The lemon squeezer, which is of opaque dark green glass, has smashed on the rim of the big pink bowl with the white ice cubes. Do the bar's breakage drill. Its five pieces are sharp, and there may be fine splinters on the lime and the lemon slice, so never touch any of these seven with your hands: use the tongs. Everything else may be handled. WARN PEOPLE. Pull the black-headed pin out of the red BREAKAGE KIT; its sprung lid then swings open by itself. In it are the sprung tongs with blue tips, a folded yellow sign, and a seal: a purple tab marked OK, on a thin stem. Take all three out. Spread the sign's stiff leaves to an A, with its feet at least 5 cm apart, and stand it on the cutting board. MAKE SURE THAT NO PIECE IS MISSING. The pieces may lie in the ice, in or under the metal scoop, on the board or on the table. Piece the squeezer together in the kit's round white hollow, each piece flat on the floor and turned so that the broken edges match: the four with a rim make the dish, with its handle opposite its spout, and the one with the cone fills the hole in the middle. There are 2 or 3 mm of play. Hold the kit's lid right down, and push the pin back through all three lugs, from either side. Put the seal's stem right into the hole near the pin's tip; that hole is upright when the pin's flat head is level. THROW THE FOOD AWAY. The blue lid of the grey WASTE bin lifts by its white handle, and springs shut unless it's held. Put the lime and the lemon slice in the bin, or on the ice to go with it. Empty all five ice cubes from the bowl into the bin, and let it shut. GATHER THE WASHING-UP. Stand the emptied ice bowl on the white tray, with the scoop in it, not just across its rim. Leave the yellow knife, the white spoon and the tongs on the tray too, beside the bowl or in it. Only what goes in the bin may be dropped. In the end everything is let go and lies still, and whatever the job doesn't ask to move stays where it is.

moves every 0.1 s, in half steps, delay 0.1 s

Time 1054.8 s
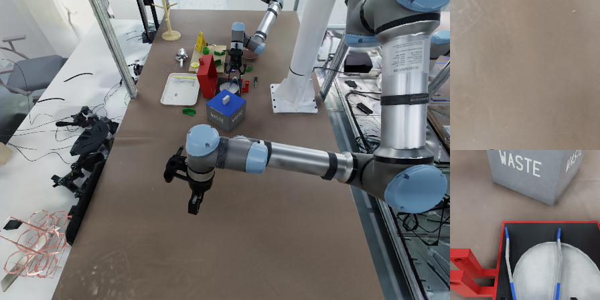C554 R514739559493578437401500511066 L481683332489599495523507597087

R504512496
R504512496
R504510498
R504510498
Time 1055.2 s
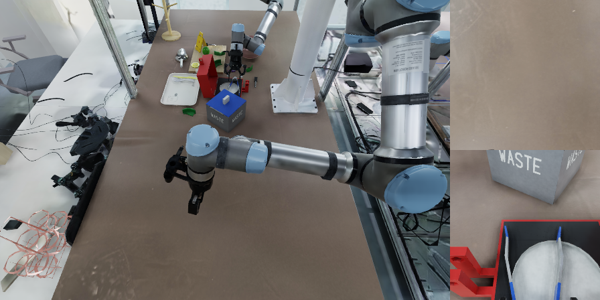C554 R514740559493578437401500511066 L481683332489599495523507597087

R504510498
R504510498
R504510498
R504508498
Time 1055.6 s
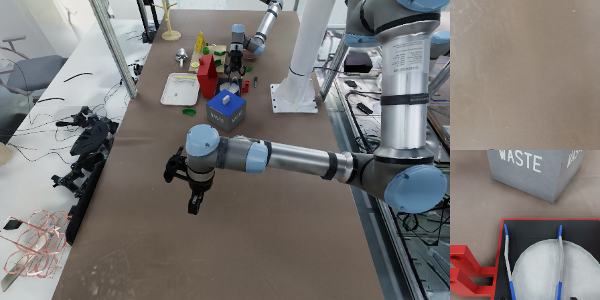C554 R514741559493578437401500511066 L481683332489599495523507597087

R504508498
R502508498
R502510498
R502510498
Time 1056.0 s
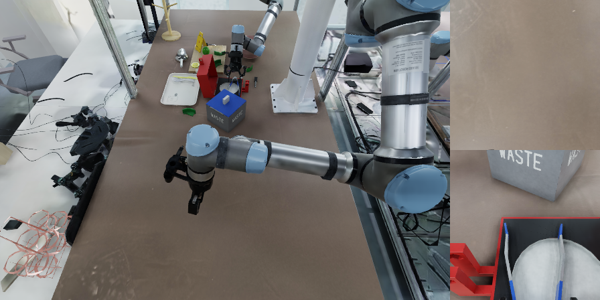C554 R514742559493578437401500511066 L481683332489599495523507597087

R504508498
R504506500
R504504500
R504502500
